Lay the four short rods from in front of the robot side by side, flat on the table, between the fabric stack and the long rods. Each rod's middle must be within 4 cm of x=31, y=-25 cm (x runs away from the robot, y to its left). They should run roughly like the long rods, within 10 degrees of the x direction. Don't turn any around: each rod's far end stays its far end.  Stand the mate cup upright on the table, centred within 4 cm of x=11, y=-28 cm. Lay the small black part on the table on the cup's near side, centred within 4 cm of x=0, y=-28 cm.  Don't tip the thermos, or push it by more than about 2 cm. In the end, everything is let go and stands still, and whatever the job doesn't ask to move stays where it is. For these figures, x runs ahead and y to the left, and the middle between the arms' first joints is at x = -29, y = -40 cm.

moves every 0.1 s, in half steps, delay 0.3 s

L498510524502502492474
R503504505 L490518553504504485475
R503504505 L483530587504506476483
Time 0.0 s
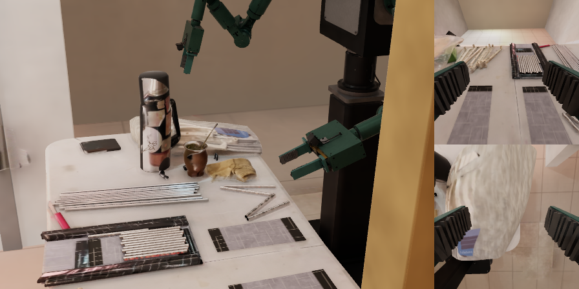C523 R470658794477597492479503598080e525635829 L547654577410537477476501597080e683633612

R501502504 L479538608506506471494
L481540619509506467500e420544514
L482540621509508465500e407544508
L483542616505510466500
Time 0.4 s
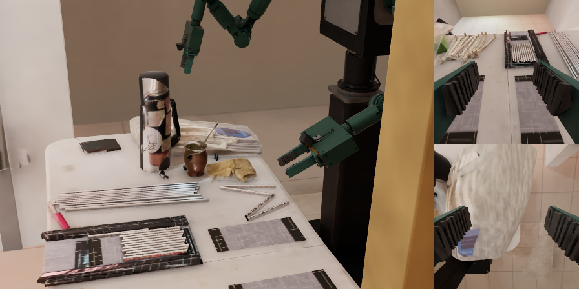C523 R470658794477597492479503598080e525635829 L545660590416551480478502598057e677637614

L485544618507508467500
L486542622507506475500e420518535
L486542622505506483500e442510516
L492546616499510489500
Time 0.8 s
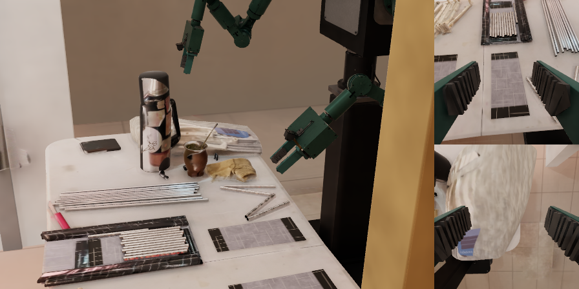C523 R470658794477597492479503598080e525635829 L543671614432572488483501599056e659645621

L493546618500508494500
L496546621502508494500e471500521
L496546621502508494500e462504511
L498548615499510496500
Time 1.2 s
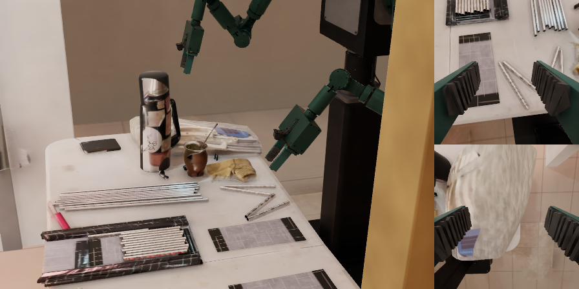C523 R470658794477597492479503598080e525635829 L542681639442581492487501599056e648646628

L500548616499508496500
L499544612500508494500e453496527
L497538605501508496500e443500518
L495524573501506498500
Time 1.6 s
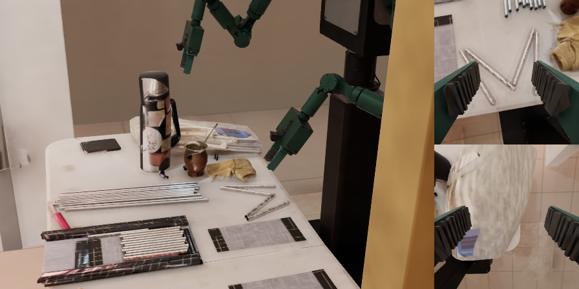C523 R470658794477597492479503598080e525635829 L543695666447584495492500600056e641646634

L497516549
L497506526e474502495
L495498509e481506487
L494496500
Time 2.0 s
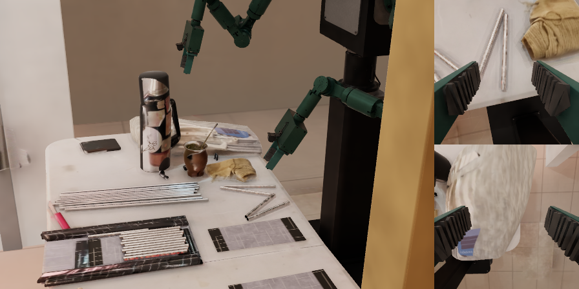C523 R470658794477597492479503598080e525635829 L543701681449586497495500600056e635645638

L495496503
L497496503
L497496503
L498498501
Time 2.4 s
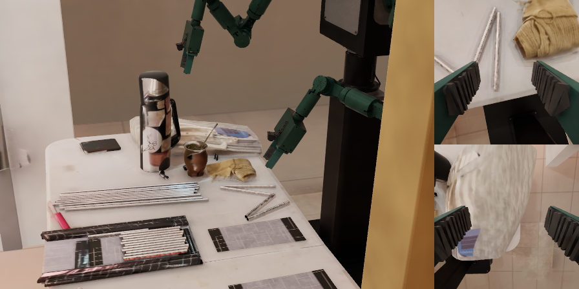C523 R470658794477597492479503598080e525635829 L543702684449586498496499600056e632645638

hold
L494524490500504500465
L489550478499504498465
L489558472499504498474e468514450
L490554477501504498485e463514446
L492542483501502498495
L496530493
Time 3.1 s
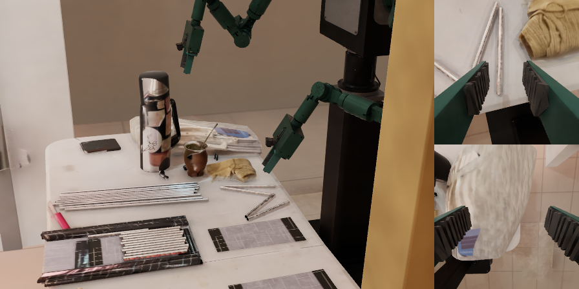C523 R470658794477597492479503598080e525635829 L541707681449586499498500600031e631646635

L499526498
L500524500e477502479
L500514500e478502482
L497504497
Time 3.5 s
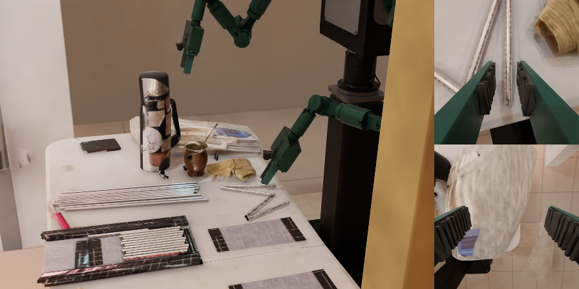C523 R470658794477597492479503598080e525635829 L540717678450587500499499600022e626648628

hold
hold
hold
L500500500500500500478
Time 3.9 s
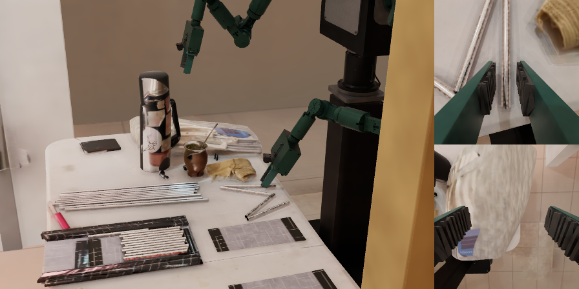C523 R470658794477597492479503598080e525635829 L540719679450587500499499600022e624648626

L498500499500502500478
L500500500500502500487
L500500500500500500491
L500500500500500500491
L500500500500500500491
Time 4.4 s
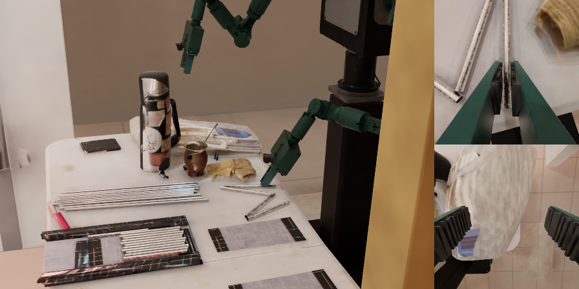C523 R470658794477597492479503598080e525635829 L540719679450587500500499600009e624648626

L498472499
L498444499
L474438481500496500491
L452444462500494500491e452498479
L424468444499490502491e431496465
L406492427498488501491
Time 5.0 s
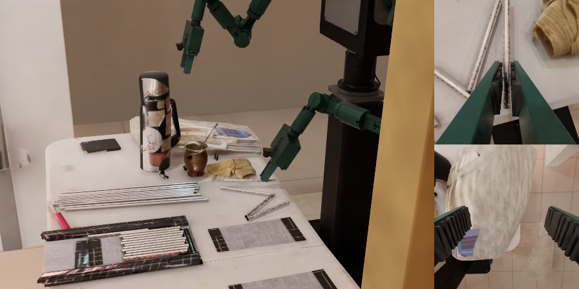C523 R470658794477597492479503598080e525635829 L538710677451587500499499600009e621648624

L398498423500488500491
L400496426500488500491
L400498426500488500491
L399498427500488500491
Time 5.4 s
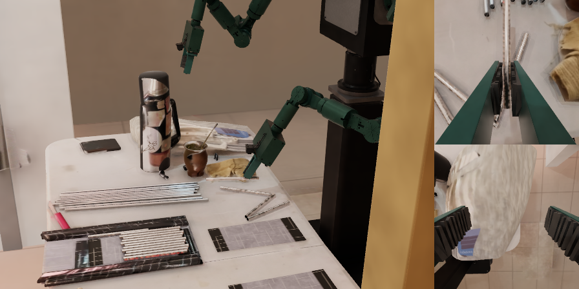C523 R470658794477597492479503598080e525635829 L523706666450587496492500600009e610647620

L400496426499488502491
L400496426499488502491
L410502432500490500492
L419506441500490500492
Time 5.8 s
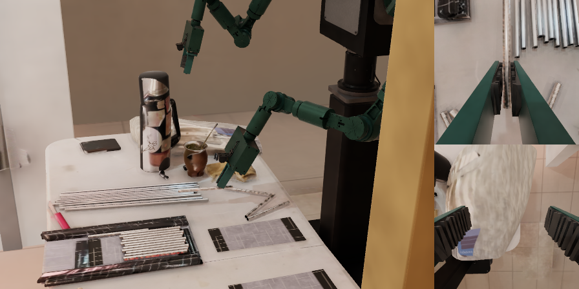C523 R470658794477597492479503598080e525635829 L502706650451587492483500599009e596643616

L448522463500494500492
L474532483
L491522494
L498506499
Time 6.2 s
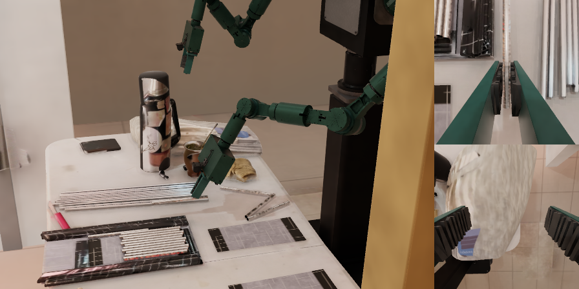C523 R470658794477597492479503598080e525635829 L483708635451586488475500597009e584637614

hold
hold
hold
L497516503500502500492
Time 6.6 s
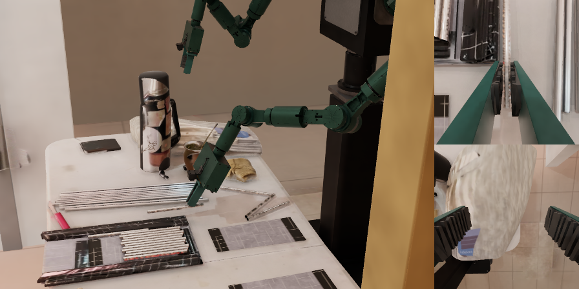C523 R470658794477597492479503598080e525635829 L483712634453587487475501597009e582636615

L497534510500506500492
L498534508
L499528502
L499514502
hold
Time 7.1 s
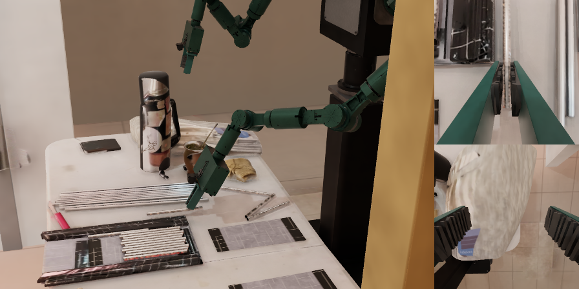C523 R470658794477597492479503598080e525635829 L482716635452587489478500597009e582635616

hold
hold
hold
L500500500500500500514
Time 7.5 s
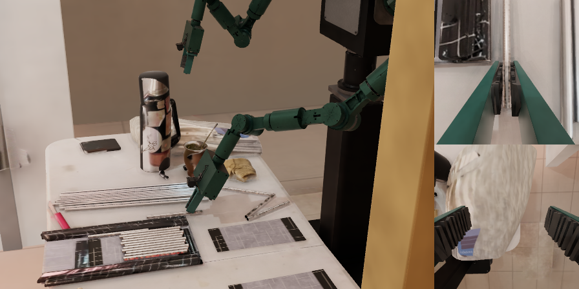C523 R470658794477597492479503598080e525635829 L482718636452587489478500598009e581635617

L501500498500500500513
L501500498500500500508
hold
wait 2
L502474501
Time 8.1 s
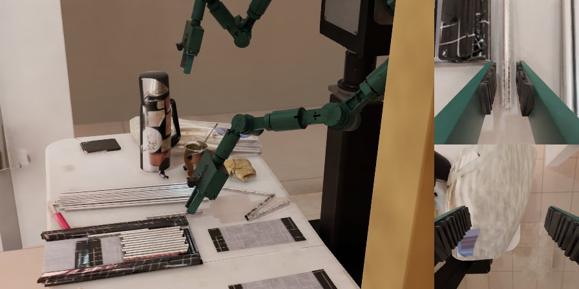C523 R470658794477597492479503598080e525635829 L482718636452587489478500598021e581635617

L504450501
L513440506
L521436506
L548452521500510500500
L574468534500520500500
L596492544500524500500
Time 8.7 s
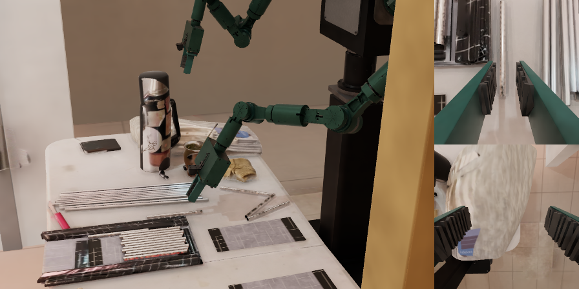C523 R470658794477597492479503598080e525635829 L484708638451587489478500598021e584637614

L604502551500526500500
L610508552501526498500
L608506552501526498500
L608506552500526500500
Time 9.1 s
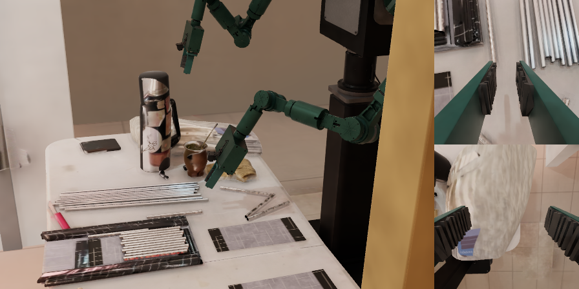C523 R470658794477597492479503598080e525635829 L499701646449586497493499600021e595643609

L610504554500524500500
L601504548498522499500
L589504545498522499500
L564504532501516498500
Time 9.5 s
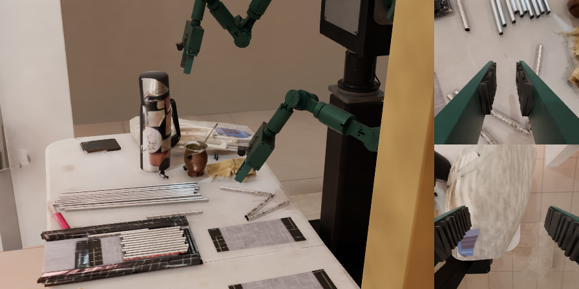C523 R470658794477597492479503598080e525635829 L522702658450586507512499599021e611648606

L542502520501510498500e536504505
L521502508e523502506
L508502502
hold
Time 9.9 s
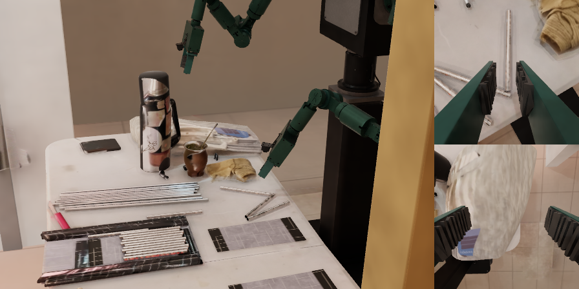C523 R470658794477597492479503598080e525635829 L538703666452587513526500597021e621649605

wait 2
L491524504
L483548508
L483552508500502500500
L486546507
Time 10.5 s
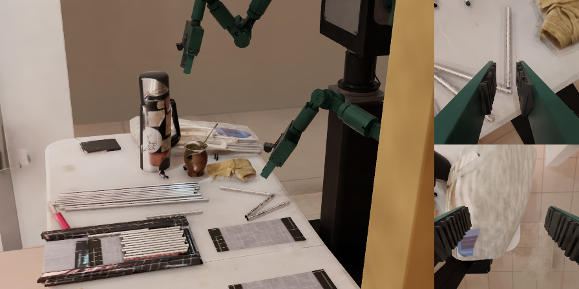C523 R470658794477597492479503598080e525635829 L539704666452587513527500596021e623650606

L491534504
L495526503
L499524502
L500524500
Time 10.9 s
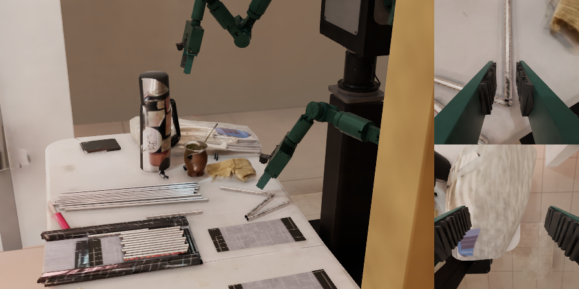C523 R470658794477597492479503598080e525635829 L537714667453587513528500596021e621650606

L500512500
hold
hold
hold
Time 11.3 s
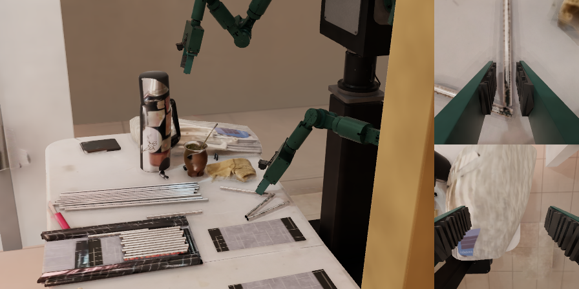C523 R470658794477597492479503598080e525635829 L536719667453587513528500596021e621650607

L500500500500500500479
L500500500500500500479
L500500500500500500488
L500500500500500500491
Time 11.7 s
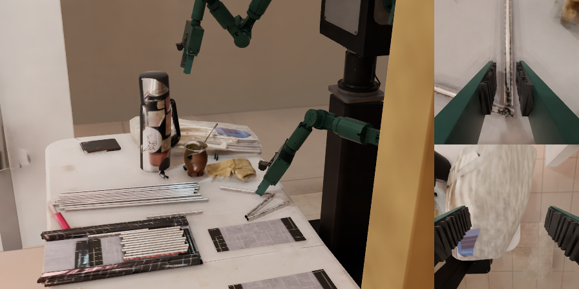C523 R470658794477597492479503598080e525635829 L536719667453587513528500596017e621650607

L500500500500500500491
L500500500500500500491
L498472499
L497442497
L467440483500492500491
L436446468501484498491
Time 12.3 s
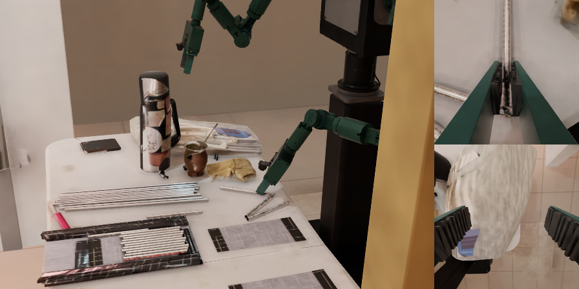C523 R470658794477597492479503598080e525635829 L537718667453587513528500596010e620649607

L407470454501476498491
L388492445501472496491
L383500444499470496491
L380496445499470496491
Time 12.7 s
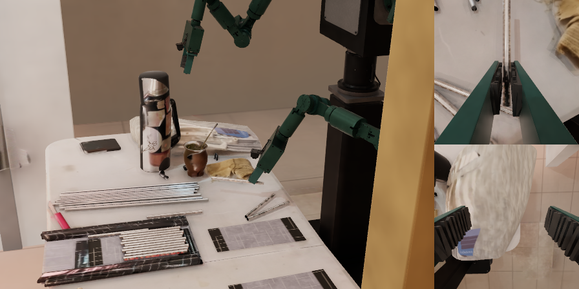C523 R470658794477597492479503598080e525635829 L527707663452587510520500598010e614648608

L382496446501472496491
L381496443501472498491
L395500451501472498491
L408502459501474496491
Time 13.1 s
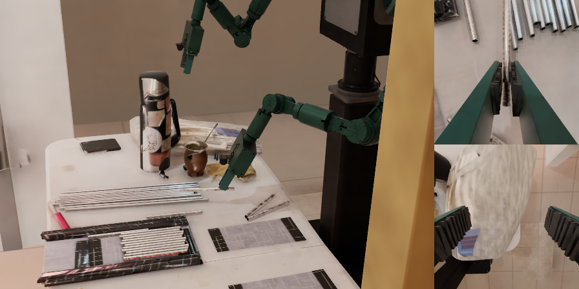C523 R470658794477597492479503598080e525635829 L504707650455589499498500600010e596643612

L444520477501486498491
L473534491
L494538498
L498532499
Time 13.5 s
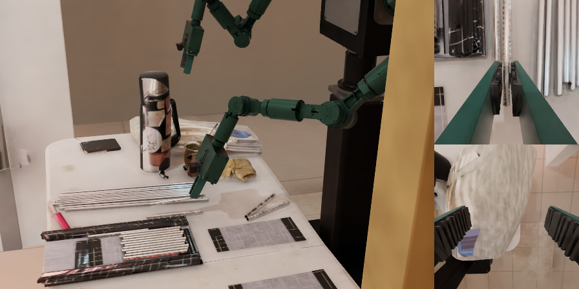C523 R470658794477597492479503598080e525635829 L483709640458590491479500598010e579634617

L497516503
hold
hold
hold
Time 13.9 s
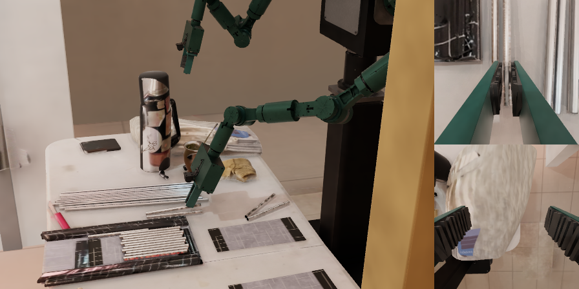C523 R470658794477597492479503598080e525635829 L482716639458590491478500598010e577631620

hold
L500500500500500500514
L501500498500500500512
L500500500500500500507
hold
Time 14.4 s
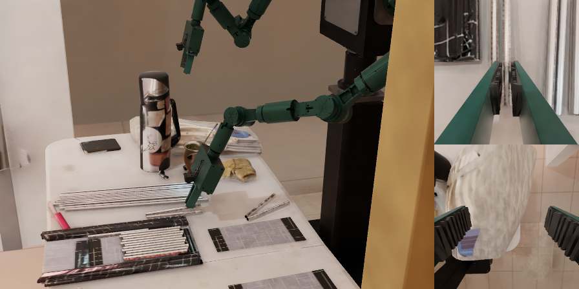C523 R470658794477597492479503598080e525635829 L482717639458590491478500598013e577631621

hold
hold
L504476501
L508452502
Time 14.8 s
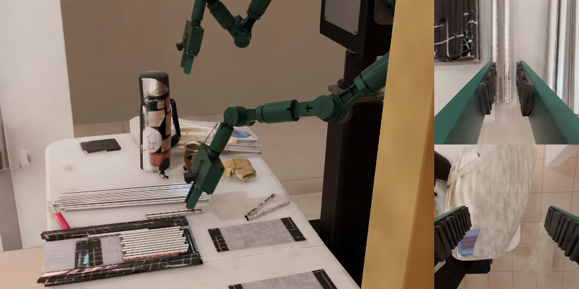C523 R470658794477597492479503598080e525635829 L482717639458590491478500598021e577631620

L521442506500498500500
L533444507498494499500
L567464520498480501500
L594482529497466503500
L609498535498462501500
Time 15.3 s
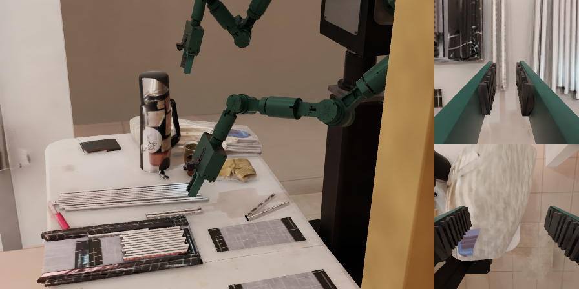C523 R470658794477597492479503598080e525635829 L485705642458590490477500597021e581634619

L609502540497464503500e558524532
L613504541497464503500e556520532
L614504539498464501500
L611504540498464501500
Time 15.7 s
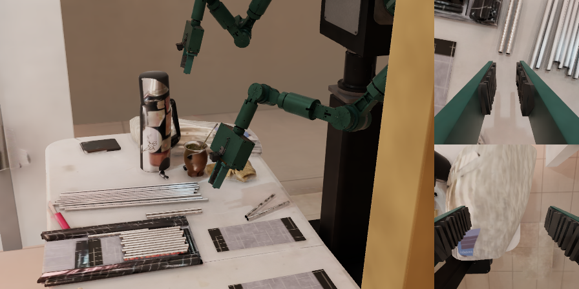C523 R470658794477597492479503598080e525635829 L503703647460589478454500589021e591639624

L611502540497464503500
L604502538497468503500
L595502534499472502500e532500527
L566502524499480502500e510498509
